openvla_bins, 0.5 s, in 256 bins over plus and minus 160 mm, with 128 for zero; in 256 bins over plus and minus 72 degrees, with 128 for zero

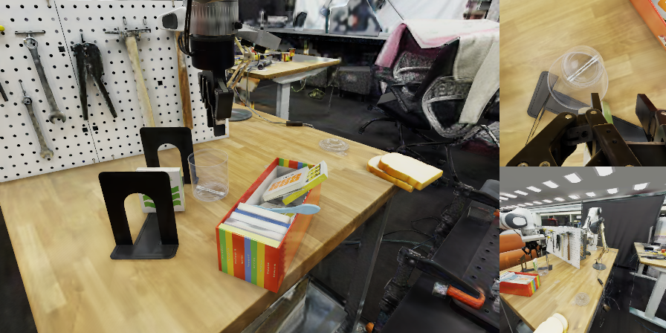R -66 -80 576, -2 85 52, 38 49 -78, 40. Camera 392, -1 -88 -48

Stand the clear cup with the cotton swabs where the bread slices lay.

128 128 128 128 128 128 117
